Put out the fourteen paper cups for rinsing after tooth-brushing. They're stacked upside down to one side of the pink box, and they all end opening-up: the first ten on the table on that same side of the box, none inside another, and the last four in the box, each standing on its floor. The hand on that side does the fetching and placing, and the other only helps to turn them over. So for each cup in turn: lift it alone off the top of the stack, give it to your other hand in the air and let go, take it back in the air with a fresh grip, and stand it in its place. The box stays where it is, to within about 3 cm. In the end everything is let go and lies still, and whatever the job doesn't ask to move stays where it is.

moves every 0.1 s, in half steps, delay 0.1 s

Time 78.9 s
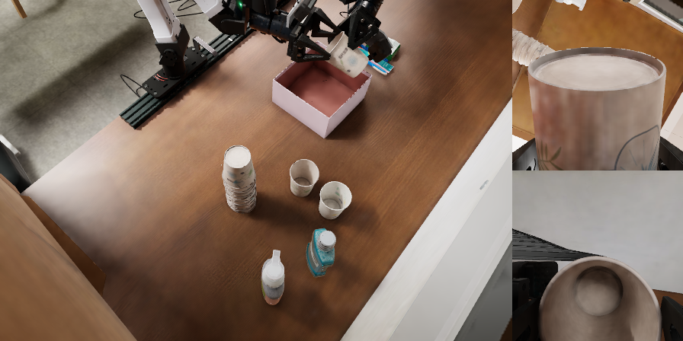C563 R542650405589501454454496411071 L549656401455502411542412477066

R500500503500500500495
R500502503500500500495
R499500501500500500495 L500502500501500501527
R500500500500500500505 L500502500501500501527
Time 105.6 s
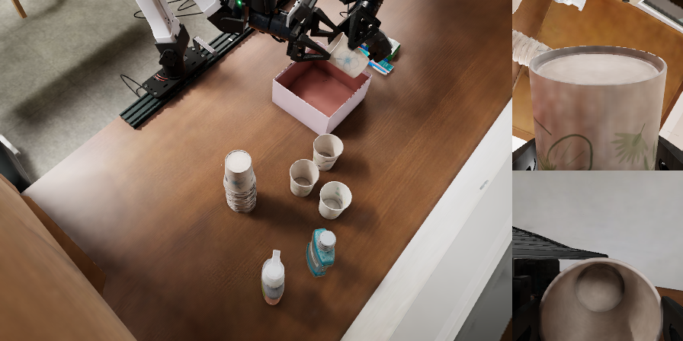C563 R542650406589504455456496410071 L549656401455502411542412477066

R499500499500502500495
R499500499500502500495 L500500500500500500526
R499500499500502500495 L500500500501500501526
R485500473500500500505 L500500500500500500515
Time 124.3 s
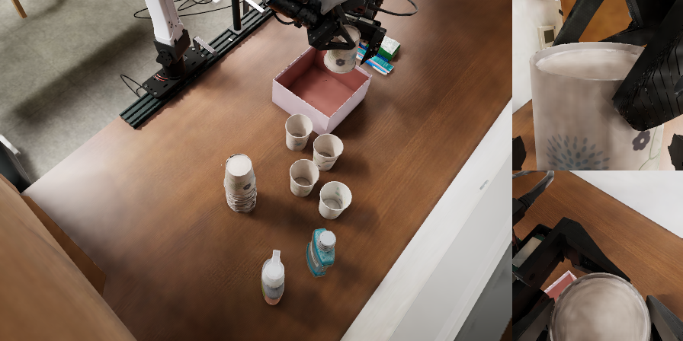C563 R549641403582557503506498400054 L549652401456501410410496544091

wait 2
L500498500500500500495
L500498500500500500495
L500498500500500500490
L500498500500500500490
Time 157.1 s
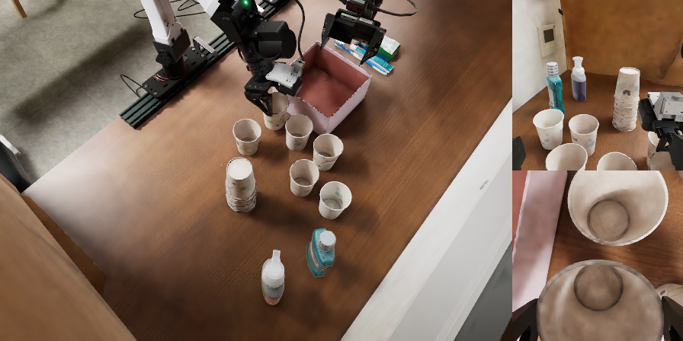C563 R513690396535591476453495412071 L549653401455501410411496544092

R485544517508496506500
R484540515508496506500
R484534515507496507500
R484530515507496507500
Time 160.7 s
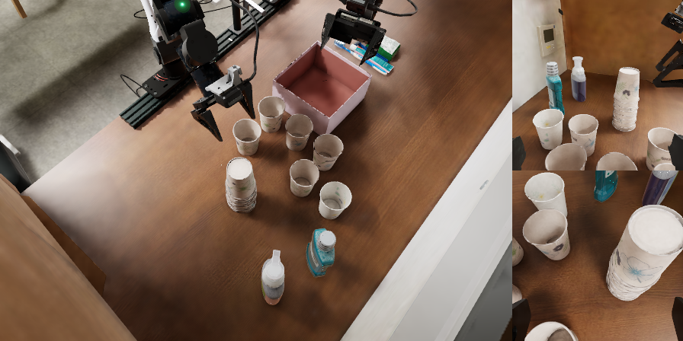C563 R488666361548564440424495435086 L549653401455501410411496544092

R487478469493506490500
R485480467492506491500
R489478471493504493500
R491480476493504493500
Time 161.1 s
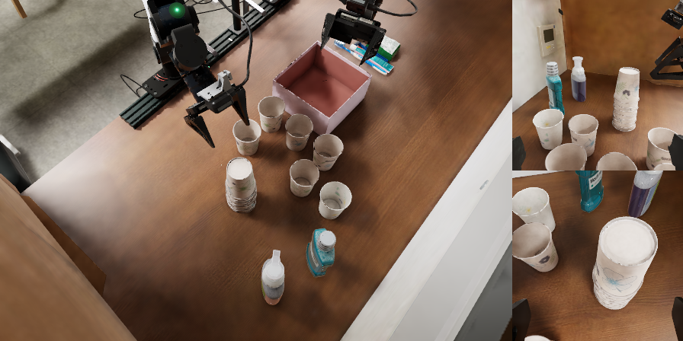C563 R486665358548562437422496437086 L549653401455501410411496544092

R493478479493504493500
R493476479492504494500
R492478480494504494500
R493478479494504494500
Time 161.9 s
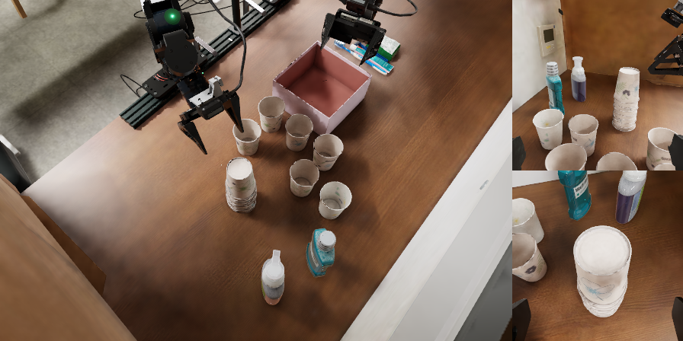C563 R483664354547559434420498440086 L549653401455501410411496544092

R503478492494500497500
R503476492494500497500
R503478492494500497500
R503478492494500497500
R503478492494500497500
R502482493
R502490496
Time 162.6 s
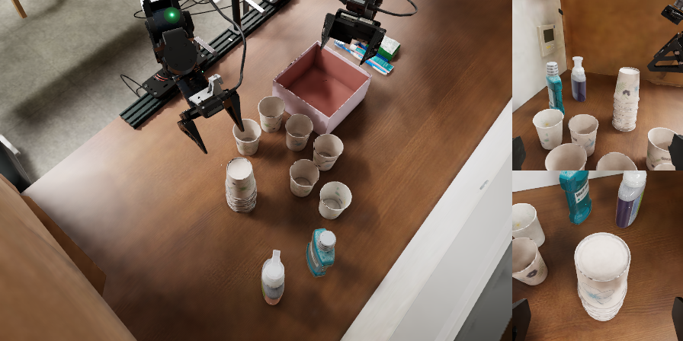C563 R483663353548558434420497440086 L549653401455501410411496544092

R499496499
hold
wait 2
R512514483500500500495
R524528467500500500495
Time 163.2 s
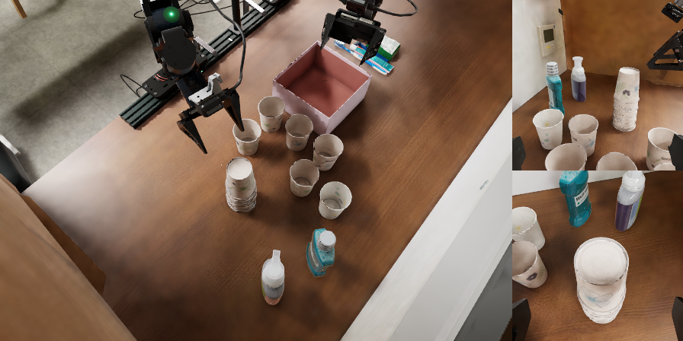C563 R484661351548556432420497440084 L549653401455501410411496544092

R529546461
R525548468506502503500
R523536475
R516520485
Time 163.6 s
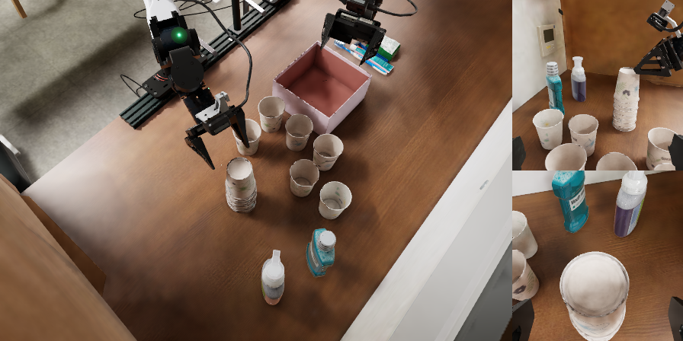C563 R487667345548556433420497440082 L549653401455501410411496544092

R513518488
R513518488
R513520488
R512520489
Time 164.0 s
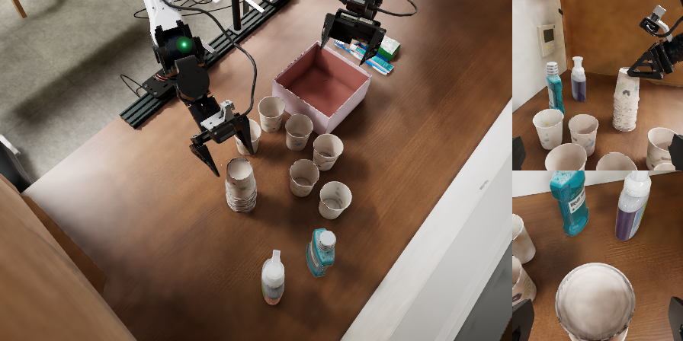C563 R489670343549556433420497440082 L549653401455501410411496544092

R512516489
R512516489
R513518490
R510516493
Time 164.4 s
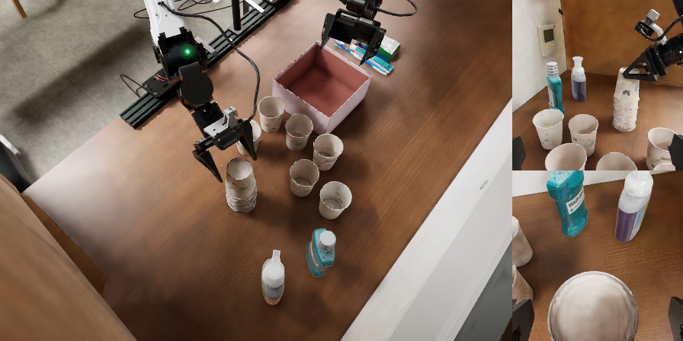C563 R491672340548556433420497440082 L549653401455501410411496544092

R507512499
R503508500
R504506502
R504506502
R504506502
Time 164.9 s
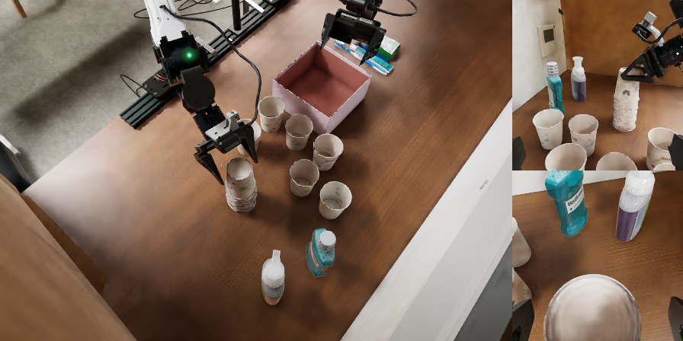C563 R491672340548556433420497440082 L549653401455501410411496544092

R503506500
R500506500
hold
hold
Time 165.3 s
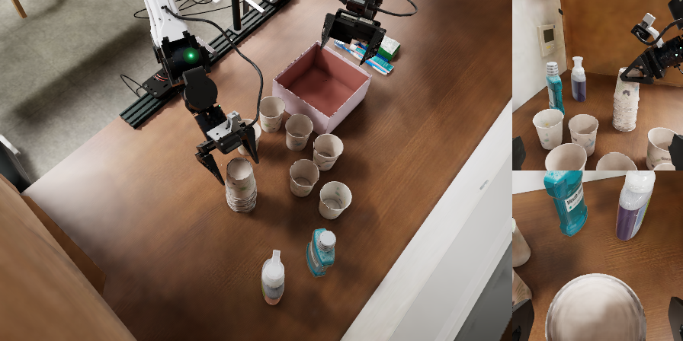C563 R491673340547557433419497441082 L549653401455501410411496544092

hold
hold
R501500501500500500495
R501500501500500500495
R500500500500500500490
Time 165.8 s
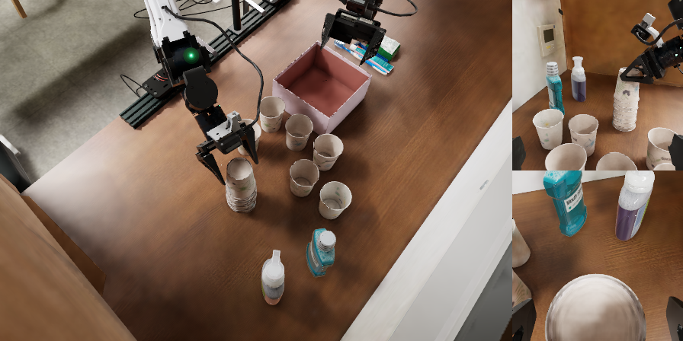C563 R491673340547557433419497441078 L549653401455501410411496544092

R500502500500500500490
R500502500500500500490
R499502501501500499490
R499502501501500499490
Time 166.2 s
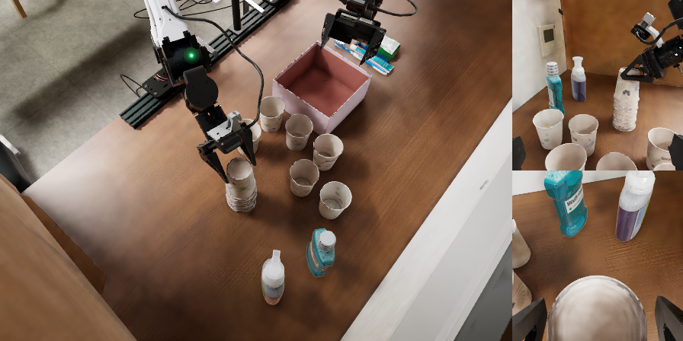C563 R492673340547557433419497441063 L549653401455501410411496544092

R499502501500500500490
R497502500500500500490
R497504500500500500490
R497502500500500500490
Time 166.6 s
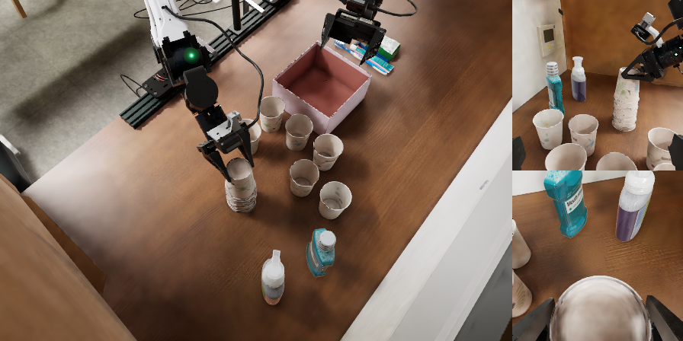C563 R492673340547556432419497441054 L549653401455501410411496544092

R499504501501500501495
R500504503501500501495
R501494499500500500495
R502482496499500499505
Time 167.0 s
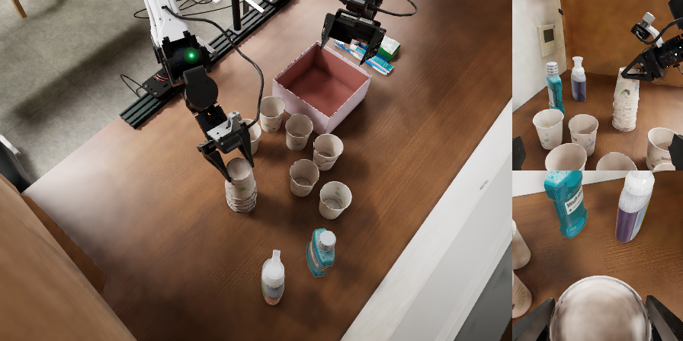C563 R492673340547556432419497441054 L549653401455501410411496544092

R503462494
R504440490
R506412489493500496500
R504392490490500496500
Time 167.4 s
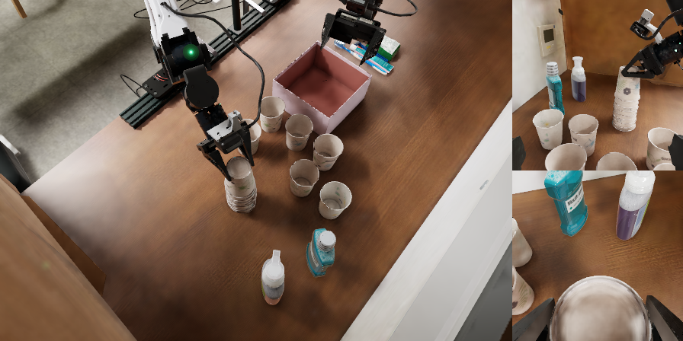C563 R492670339547559434419498441054 L549653401455501410411496544092

R502378496490500496500
R502366496489500494500
R506366506490498496500
R512370516492498497500
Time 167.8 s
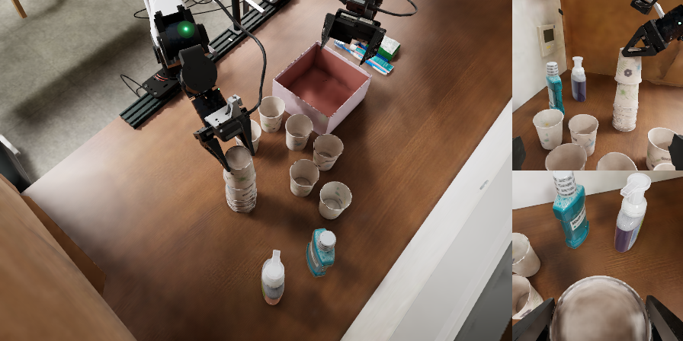C563 R492655339546560435419498441054 L549653401455501410411496544092

R533400538492482497500
R551426554490468496500
R545454551493470496500
R552466558493464496500
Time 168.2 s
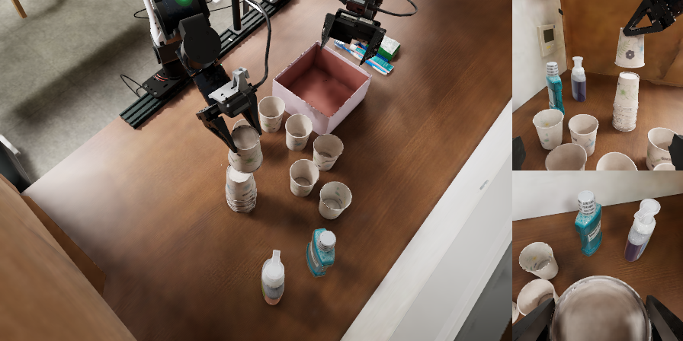C563 R496646343551560438424498435054 L549653401455501410411496544092

R559466565493460496500
R558466567493460496500
R559468571493458496500
R562468574493456496500
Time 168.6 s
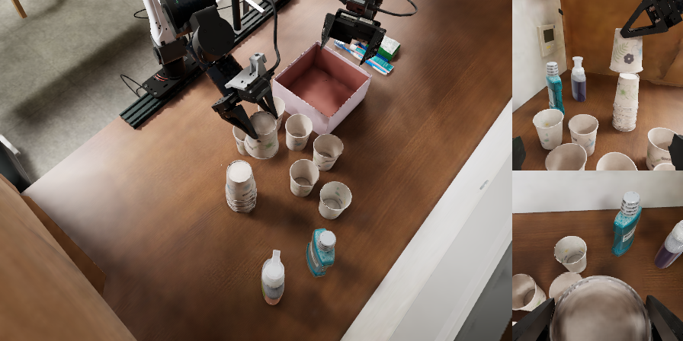C563 R506645351562560449437499422054 L549653401455501410411496544092

R558470572493460496500
R559468574492458494500
R560466575493458493500
R555468569494460494500
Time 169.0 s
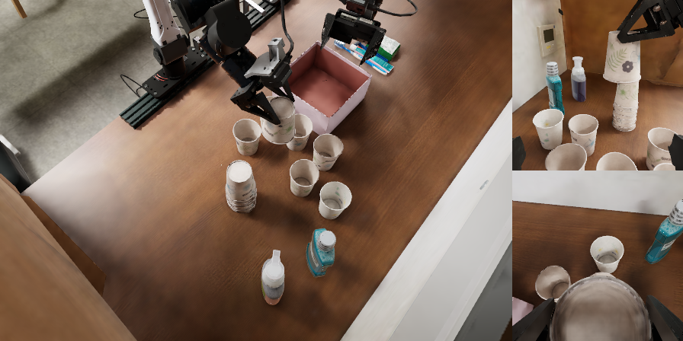C563 R516646361571559462454499411054 L549653401455501410411496544092

R556466571494458494500
R562468571494456494500
R559476568494458494500
R561484567496458496500
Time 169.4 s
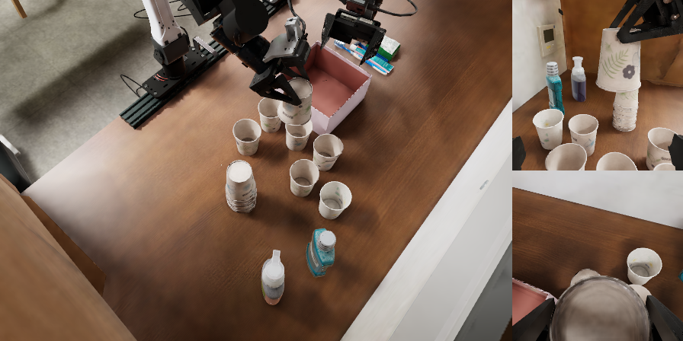C563 R525643371578558476472499404054 L549653401455501410411496544092

R562486571497458497500
R558484567497460497500
R556484571499460496500
R555482572499460496500
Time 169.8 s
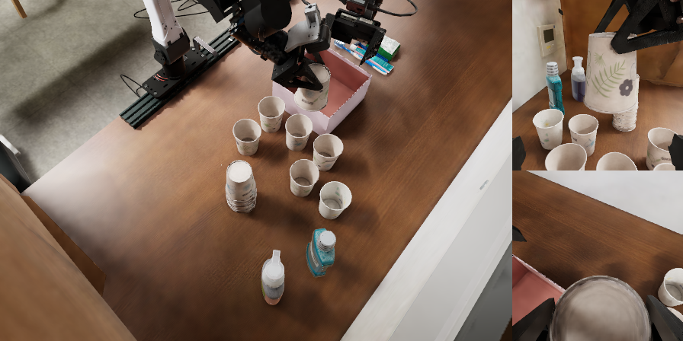C563 R533643379581558489488499401054 L549653401455501410411496544092

R549484566499462496500
R545484570497474494500
R541484569497484494500
R536484567499490496500
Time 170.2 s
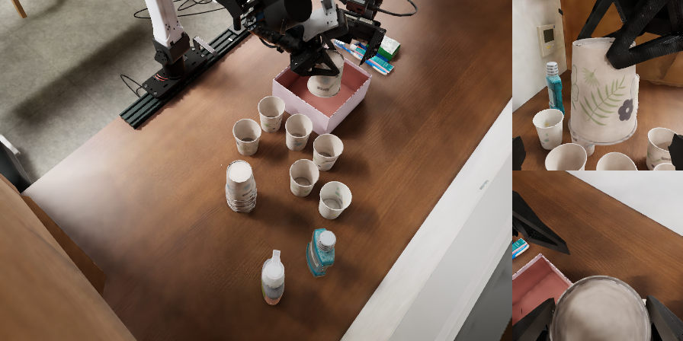C563 R541643388582558502504499400054 L549653401455501410411496544092

R517492541
R512494530
R509492527
R509494533
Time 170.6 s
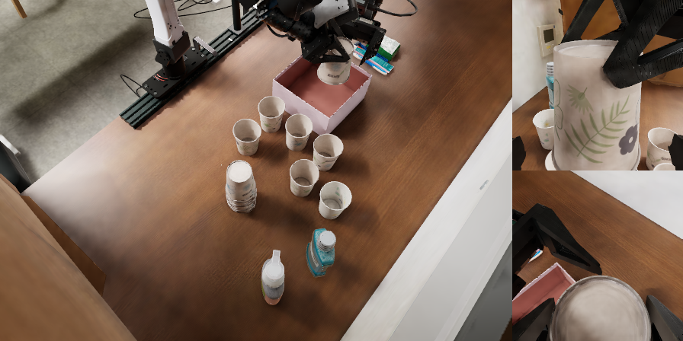C563 R546642396582557505507498400054 L549653401455501410411496544092

R506496530
R504496524
R501496524
R499496523
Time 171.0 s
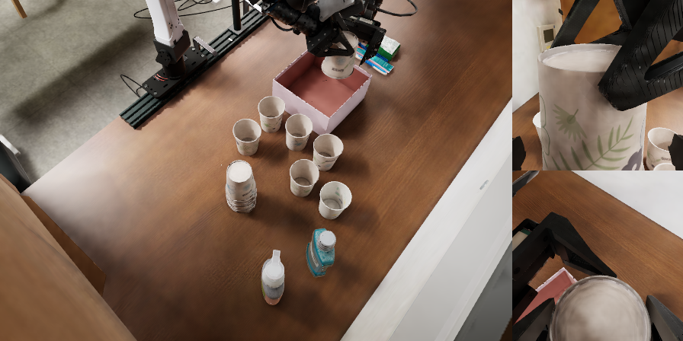C563 R548642400582557505507498400054 L549653401455501410411496544092

R499496523
R499496523
R497494517
R494494511
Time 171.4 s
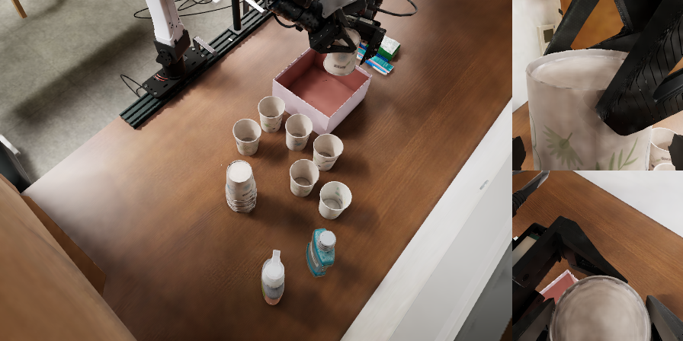C563 R550642402582557505507498400054 L549653401455501410411496544092

R491494508
R493494510
R493494510
R494492508
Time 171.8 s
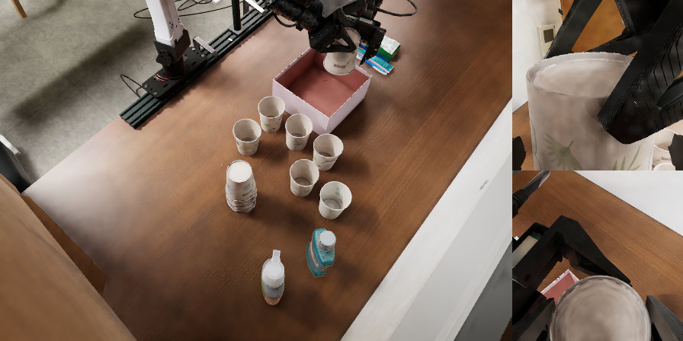C563 R549642402582558504506498400054 L549653401455501410411496544092

R494492506
R497496503
hold
hold
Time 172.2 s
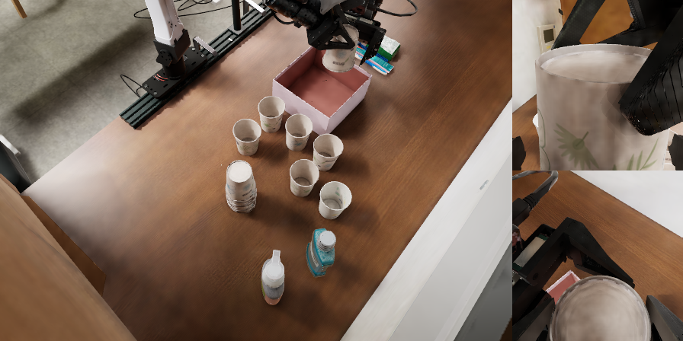C563 R549641403582557504506498400054 L549653401455501410411496544092

hold
L500500500500500500495
L500498500500500500495
L500500500500500500490
L500498500500500500490
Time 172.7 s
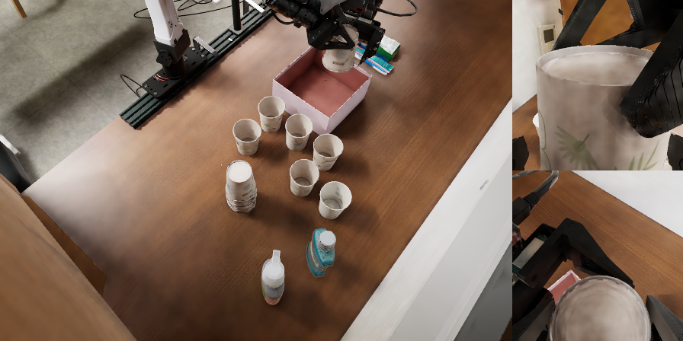C563 R549641403582557504506498400054 L549653401455501410411496544086

L500500500500500500490
L500500500500500500490
L500500500500500500490
L500500500500500500490
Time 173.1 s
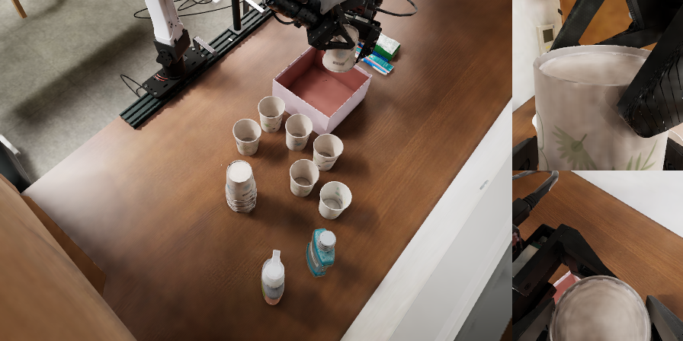C563 R549641403582557504506498400054 L549653401455501411411496545071

L501500499500500500490
L501500499500500500490
L501500499500500500495
R500502500500500500539 L501500499500500500495
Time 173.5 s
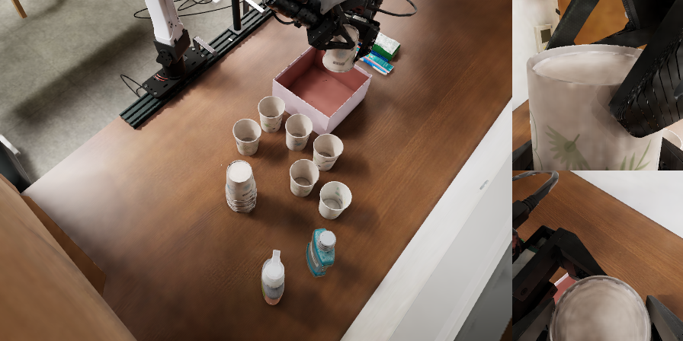C563 R549641403582557504506498400054 L549653401454501411411496546066

R500502500500500500539 L501500499500500500495
R475484499500500500521 L501500499500500500505
R451466497
R446456499
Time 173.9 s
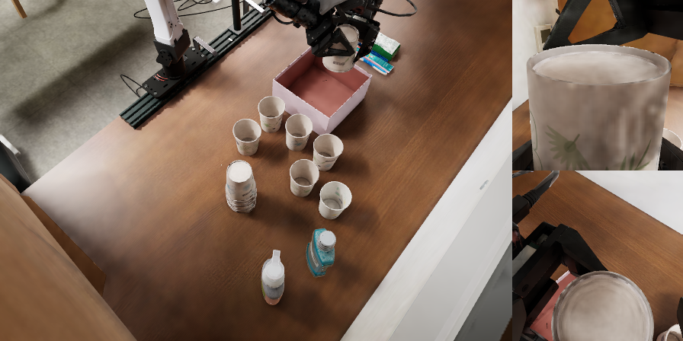C563 R546641404581559505506500400092 L549653401454501411411496546067

R445452497496504490500
R443462501495508489500
R453488506495520483500 L501500499522500540500
R469502505495530477500 L501498499542500582500
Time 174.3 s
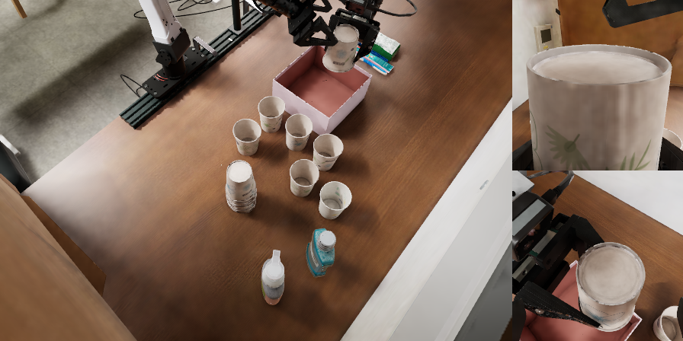C563 R538635405584554501504497400092 L549653401454501411411494546067

R477526505496540479500 L501498499559500615500
R481540507499544482500 L501498499569500633500
R482542501502548482500 L501498499571500642500
R480540494501552480500 L501498499575500646500
